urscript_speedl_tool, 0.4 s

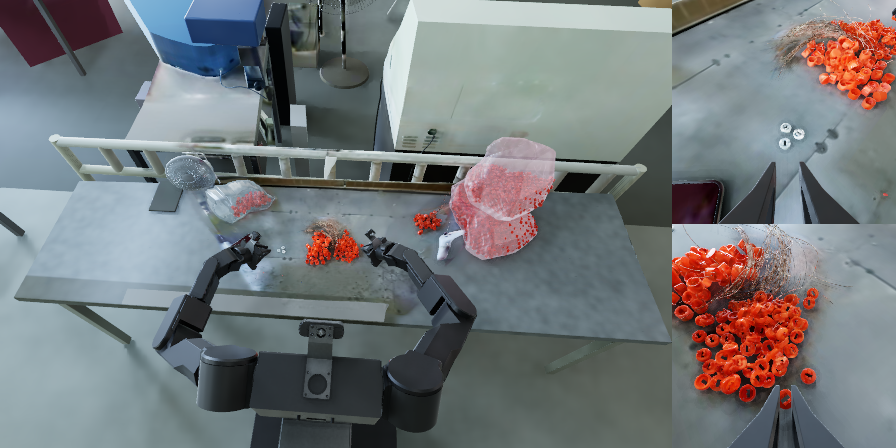R 123 1287 730, -61 62 49, 63 1 78, 8. L -249 1249 702, 63 55 54, 65 0 -76, 16. Camera 1316, 1 84 55, 100 -1 0

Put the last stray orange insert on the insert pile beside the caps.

speedl(in_tool([-0.026, 0.018, 0.009, 0.01, 0.00, 0.00]), a=5) # right
rq_move(255) # right
speedl(in_tool([0.000, 0.000, 0.000, 0.00, 0.00, 0.00]), a=5) # left
rq_move(212) # left
